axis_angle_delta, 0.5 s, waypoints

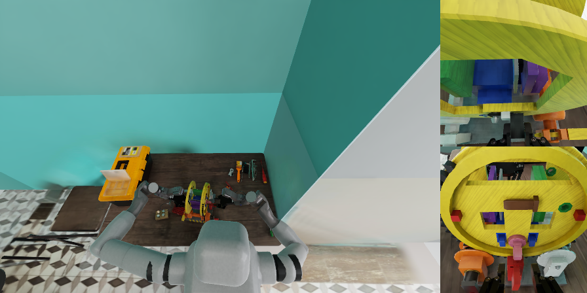R 363 39 133, 12 86 -49, 99 -14 0, 32. L 364 233 110, -10 -70 -71, -99 15 0, 16. Camera -48 -1 1192, 64 1 -77, 0 -100 -1

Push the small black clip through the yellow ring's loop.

right position: 0.0 0.0 0.0; rotation: 0.63 -0.02 -0.77 0.1; gripper: 3.3
left position: 0.0 0.0 0.0; gripper: 2.7
